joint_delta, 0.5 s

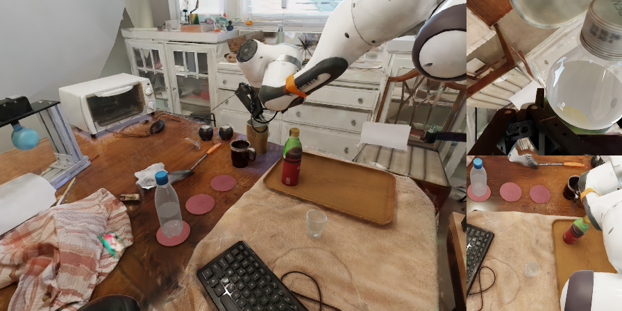R joints 2 49 -26 -74 -34 127 132, 720 -358 182, -2 -72 -69, 81 -41 41, 63. Camera 378 525 532, 45 -72 -53, -85 -52 -2

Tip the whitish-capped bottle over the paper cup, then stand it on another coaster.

R510514488519477489498460
